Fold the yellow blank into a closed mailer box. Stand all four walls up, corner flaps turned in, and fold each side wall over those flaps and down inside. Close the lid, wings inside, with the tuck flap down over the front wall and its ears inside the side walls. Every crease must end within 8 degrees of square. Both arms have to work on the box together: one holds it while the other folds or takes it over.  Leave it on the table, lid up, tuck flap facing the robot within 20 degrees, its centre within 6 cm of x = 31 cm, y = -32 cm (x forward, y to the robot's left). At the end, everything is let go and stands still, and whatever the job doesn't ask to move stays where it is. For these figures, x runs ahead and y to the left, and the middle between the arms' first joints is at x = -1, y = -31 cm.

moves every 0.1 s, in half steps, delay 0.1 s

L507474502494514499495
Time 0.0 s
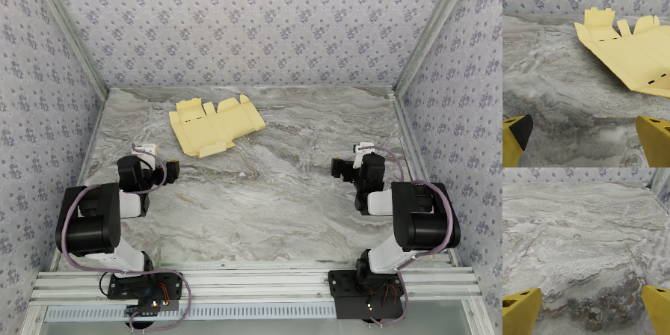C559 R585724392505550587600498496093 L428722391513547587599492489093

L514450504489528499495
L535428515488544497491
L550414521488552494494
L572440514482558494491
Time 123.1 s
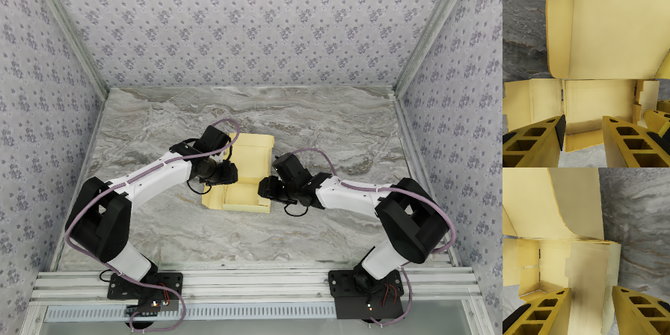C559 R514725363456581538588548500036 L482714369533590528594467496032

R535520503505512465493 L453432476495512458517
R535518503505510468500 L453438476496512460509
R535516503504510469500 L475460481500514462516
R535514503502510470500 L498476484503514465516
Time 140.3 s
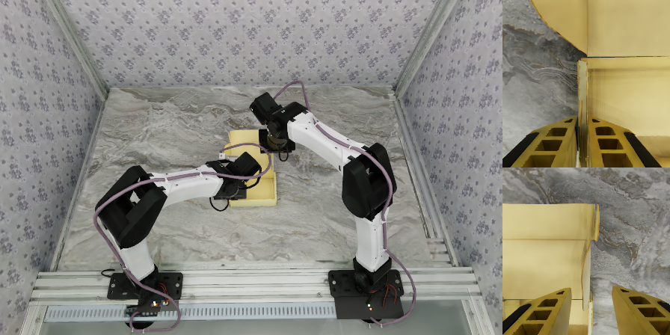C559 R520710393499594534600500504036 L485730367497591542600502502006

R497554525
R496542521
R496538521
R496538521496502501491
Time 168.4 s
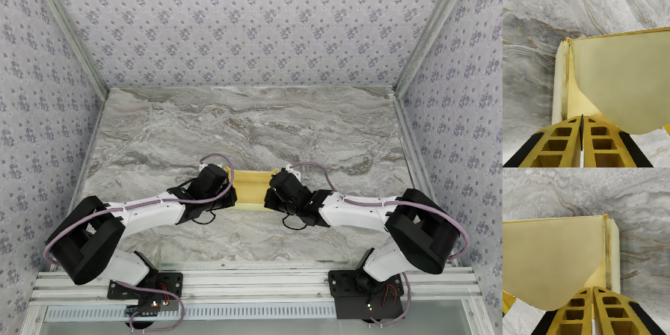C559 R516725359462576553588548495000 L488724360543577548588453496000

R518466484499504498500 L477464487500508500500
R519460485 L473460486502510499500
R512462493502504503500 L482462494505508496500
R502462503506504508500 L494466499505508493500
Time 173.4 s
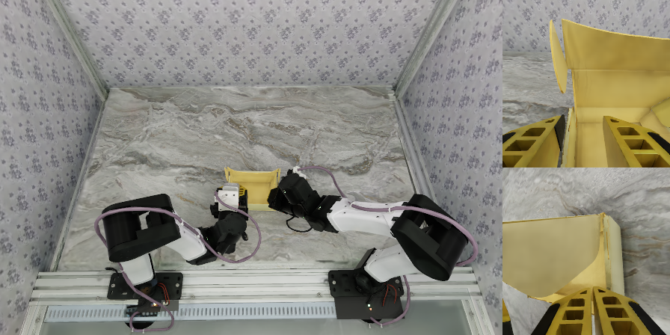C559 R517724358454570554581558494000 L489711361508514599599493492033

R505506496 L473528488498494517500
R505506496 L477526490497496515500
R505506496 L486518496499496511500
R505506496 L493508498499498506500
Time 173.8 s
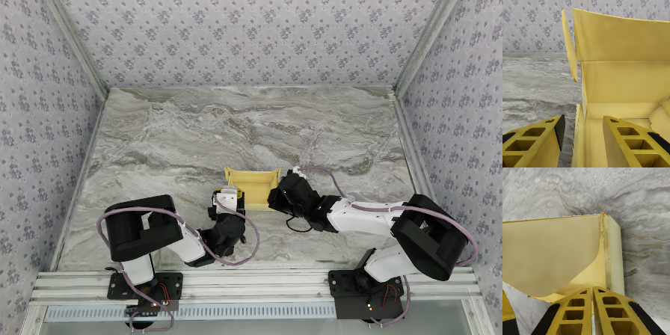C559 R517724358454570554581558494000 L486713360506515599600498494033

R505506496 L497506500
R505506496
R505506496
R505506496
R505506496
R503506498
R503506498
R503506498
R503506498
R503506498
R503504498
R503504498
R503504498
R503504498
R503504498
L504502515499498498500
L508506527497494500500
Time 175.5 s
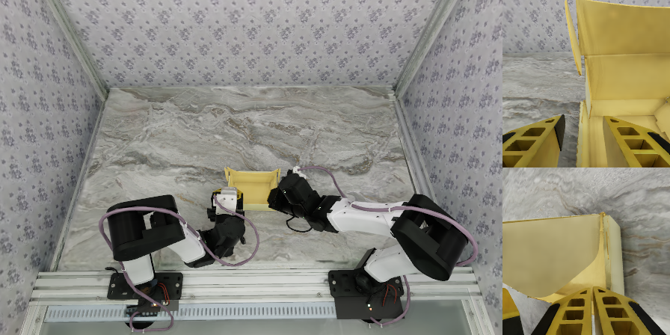C559 R517724358454570554581558494000 L485714360505515599600500495033

L511506540
L514502553
L514502556
L519498556501504494500
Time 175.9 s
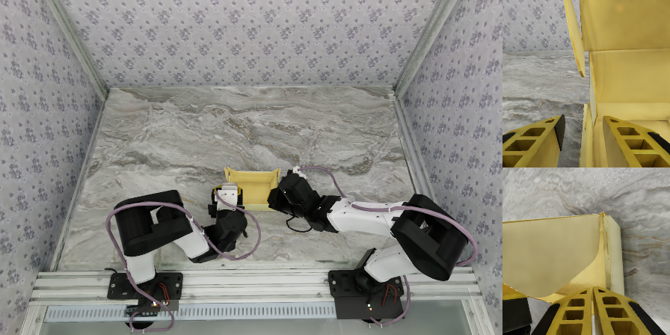C559 R517724358454570554581558494000 L484717365500516599600502500033

L524492540502506493500
L526486526502508493500
L524484514502508493500
L520484512502506493500
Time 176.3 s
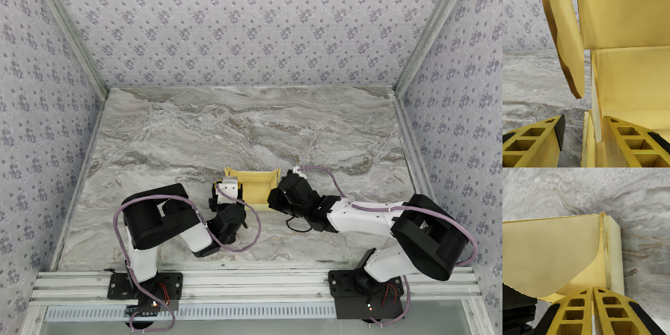C559 R517724358454570554581558494000 L484718369500517599600503499033

L517484512502504493490
L516484513502502493490
L513486510503502495485
L508490507502502496490
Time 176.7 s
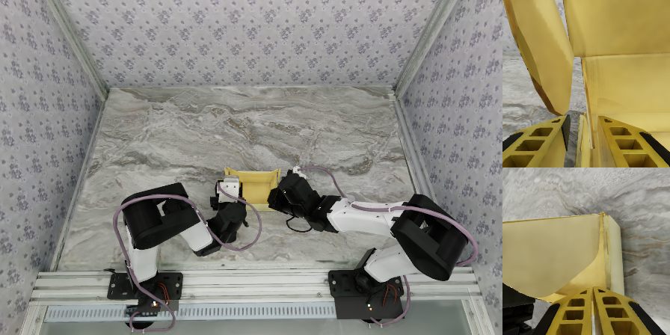C559 R517724358454570554581558494000 L486717370502517599600501498022

L504494502502502499487
L501496502502500499492
L500498500502500499490
L500498500502500499495
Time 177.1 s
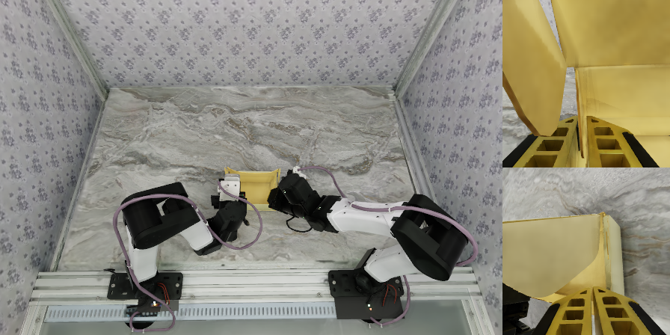C559 R517724358454570554581558494000 L487716371503516599600500497003

hold
hold
hold
L498498504484498500499
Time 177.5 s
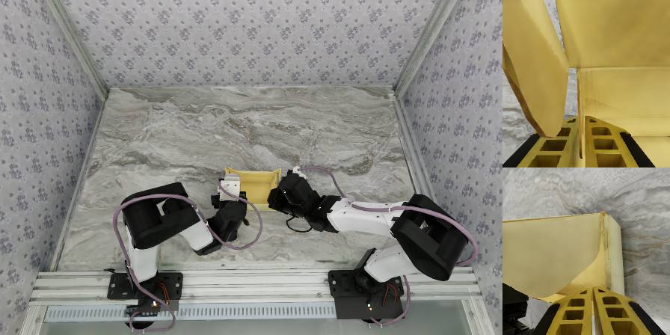C559 R517724358454570554581558494000 L487716371503516599600500497001

L497494510468498502499
L497492512454500503499
L494496512447500504499
R506504501 L488508507443498505499
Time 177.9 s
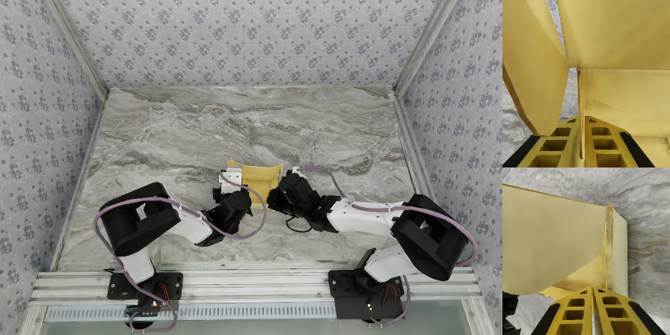C559 R516724358452570553581559494000 L489713374504527596600499496001

R507504502 L482516504439498507499
R508504504 L479518499438498509499
R508504504 L479516496438498509499
R508504504 L477516493438498509499
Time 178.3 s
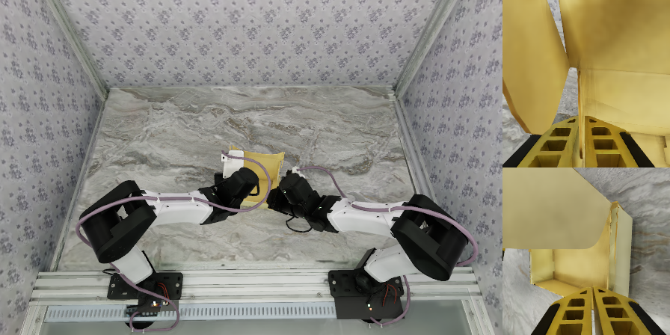C559 R516724358452570553580559495000 L490712378504550586600499496001

R508504504 L475514491438496509499
R507504502 L477518493438494509499
R508504504502504496500 L479524493437494507499
R508504504502504496500 L477524487454492506499
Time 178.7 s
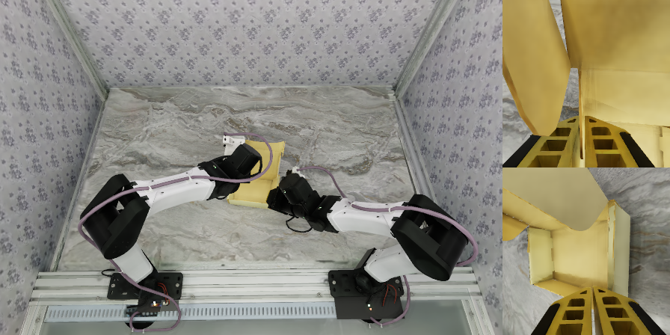C559 R516724358452570553580559495000 L490711381503574568600501494001

R507504502 L478524485455492505499
R507504502 L479522483455492505499
R507504502 L484520487457494504499
R506504501 L484520487455494505499
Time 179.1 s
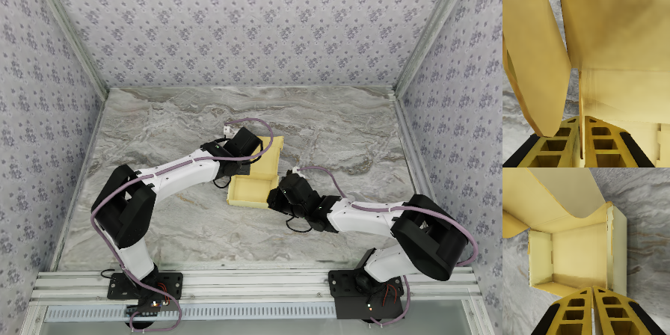C559 R516724358453570553581559494000 L489712383502583556600501495001

R504504499 L484518487453494504499
R503504500 L486516486455496505499
R503504500 L487514480467496503499
R502504499 L486508476478496502499
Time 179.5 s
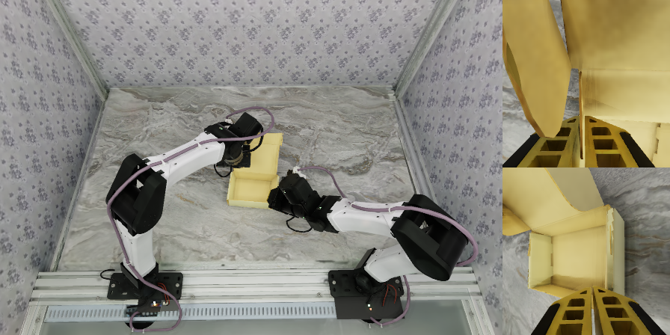C559 R517724358454570554581558494000 L489713385500591541600502495001

L487506474484496502499
L489506476487496503499
L490506477488496504499
L491506479490496503499
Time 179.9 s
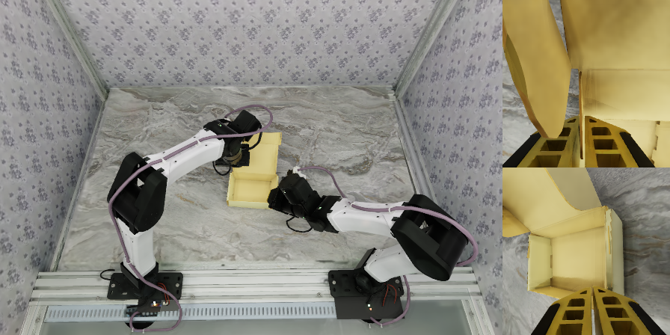C559 R517724358454570554581558494000 L488714385500593538600501496001

L494506482491498502499
L494506487494498502499
L497506490
L498504494
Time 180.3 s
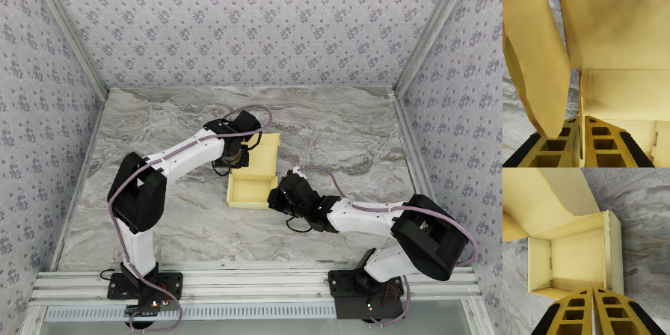C559 R517724358454570554581558494000 L488714383499594535600502498001

L498502497
hold
hold
L499506506484502502499
L499508511467502503499
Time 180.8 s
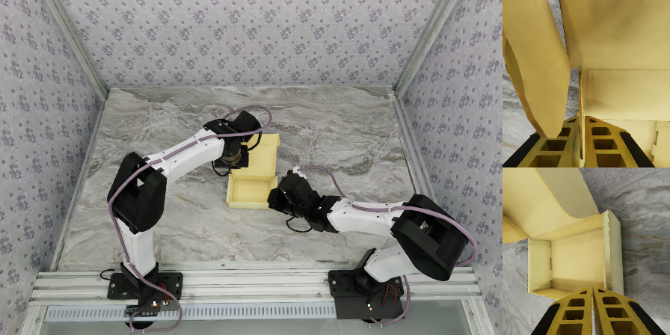C559 R517724358454570554581558494000 L487714383499594534600502498001

L500508510470502504499
L496508501480502501499
L495502491492502499499
L498502491494502499499
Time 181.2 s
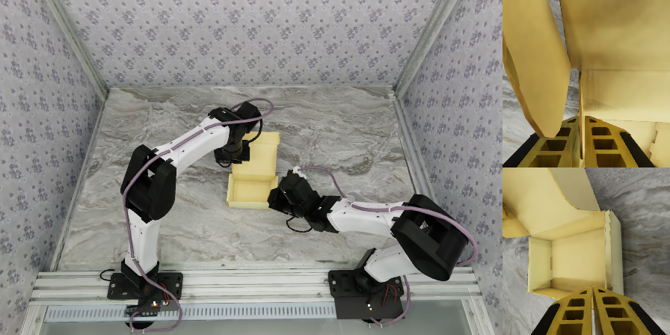C559 R517724358454570554581558494000 L488715385497597523600503498001

L498500494497502500527
L498500494497502500527
L498500497497502500519
L497500502
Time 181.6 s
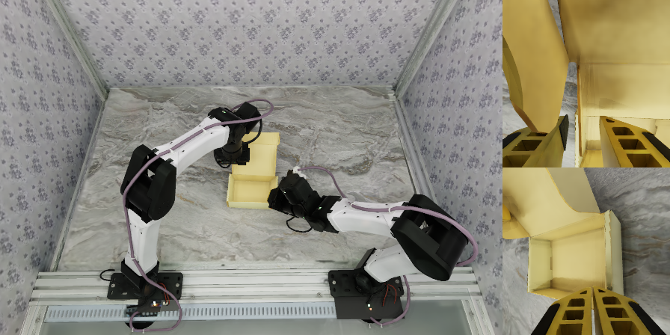C559 R517724358454570554581558494000 L488715383498598520600502498027

L497498505
L498498507
L498490504
L500482503
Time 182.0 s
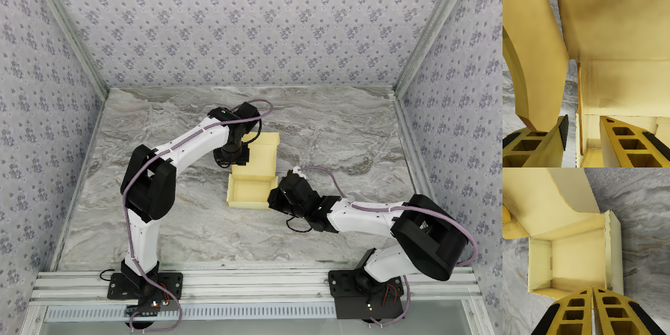C559 R517724358454570554581558494000 L488715383498598519600502497027

R500492497 L499454496
R500482497 L501428489
R500478497 L502424486
R500478497498500488514 L475442469511502494500
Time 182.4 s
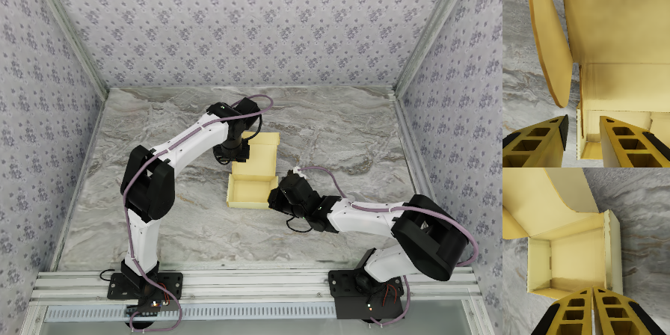C559 R517724358454571554581558494000 L488710384498598520600502497027

R498476501497498480509 L446464454516506488500
R495476504499498476506 L433472448520508484500
R495478504500498472506 L441470465531508475508
R486462518507498474508 L454480478539510469508
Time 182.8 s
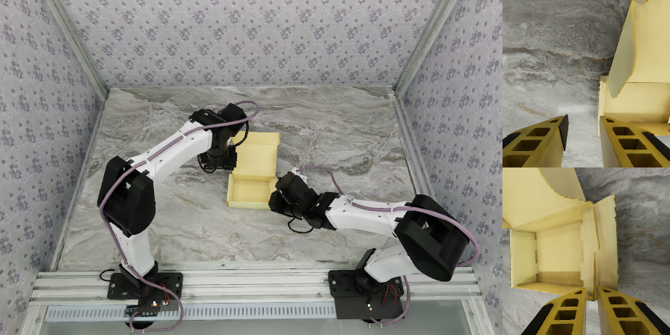C559 R519726355462579548588547491009 L478707374499598520600502495029

R490458523510500474505 L463494476536510471500
R493458526512500473509 L470504475538512470505
R494456528513500472509 L478508479540512470500
R490456529513498474505 L480512478539512472500
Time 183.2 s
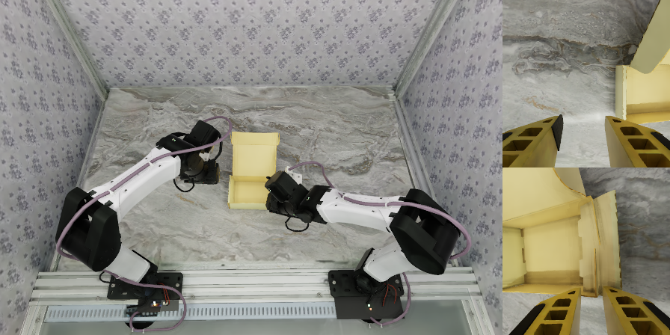C559 R520726354475586545594532491021 L467710365510595531599492492038

R492456529512498470509 L497494500533510477500
R492456532512498467508 L513480520528508480500
R488456533513498464513 L522476528522506485500
R491458533514496463509 L518482519517504489500
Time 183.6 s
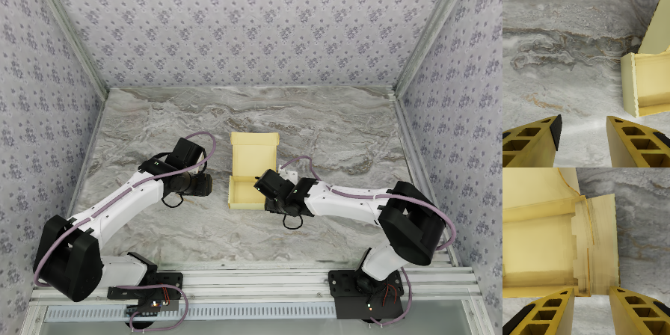C559 R521726354492590542599513492032 L464712361518591539598486487039

R491472537516498475505 L513486513514502492500
R491484543516498488500 L510488513511502491500
R486494550517498499500 L509488511509502493500
R479500555517498505500 L506488508508500494500
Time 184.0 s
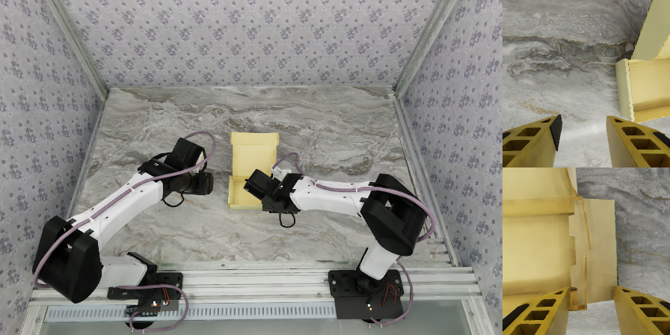C559 R523728355506591541600496494039 L465711363521588542598484486039

R475504558517500509500 L504494505505500496500
R474512561517500512500
R471502554517500512500
R470490546517500515500
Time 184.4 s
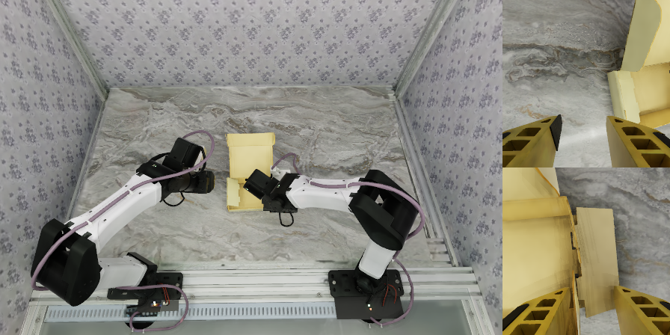C559 R524733358508591541600493494039 L466710364523587544597482485039

R467478542517500515500
R468474540517500515500
R471472541517500515490
R471472541517500515490
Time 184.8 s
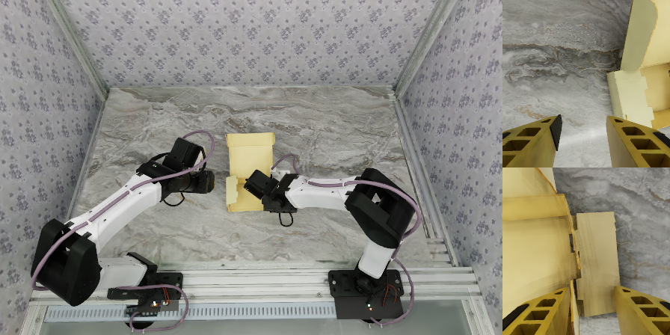C559 R524734359508591541600493495035 L466710364523587544597482485039

R476474537516500513482
R478474533516500513488
R479474532514500512484
R481476531514502512490
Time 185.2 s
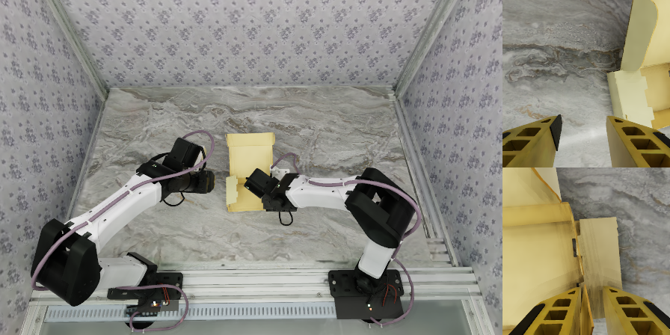C559 R524734359507590542600494495016 L466710364523587544597482485039

R481474531514502512486
R480474529514502512492
R482476529514502512500
R487476526512502508500
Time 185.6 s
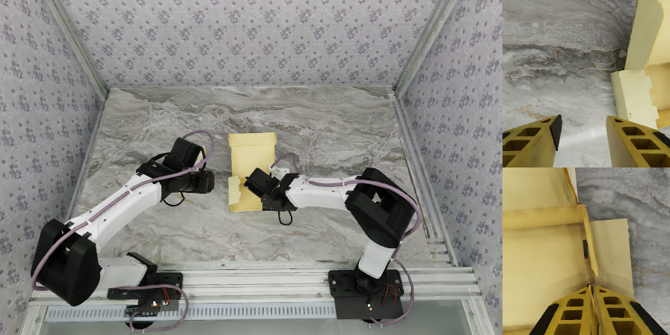C559 R523734360506590543600496495001 L466710364523587544597482485039

R491478520511502507500
R493480523508498504499
R494482528507494502499
R496486537505490503500
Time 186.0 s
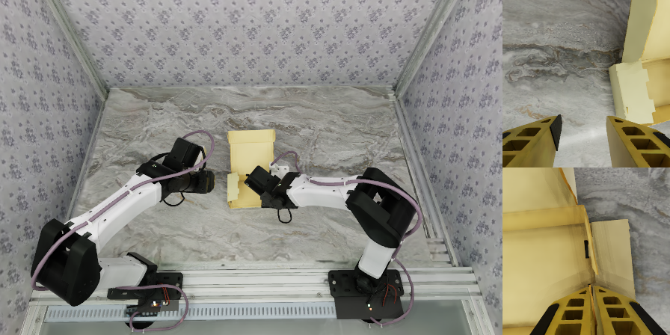C559 R522733363504589546600498495001 L466710364523587544597482485039

R495488539502488503500
R491490537501486502500
R485492532500484503500
R478494520498486504500
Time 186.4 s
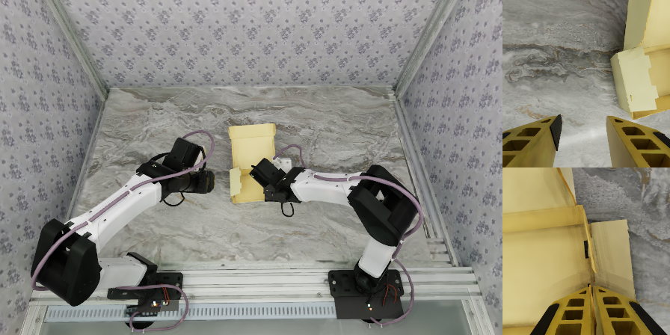C559 R524732368503588548600497498001 L466710364523587544597482485039

R476496511498490507500
R474498506498492507500
R474500503498494507500
R474500503496494508526
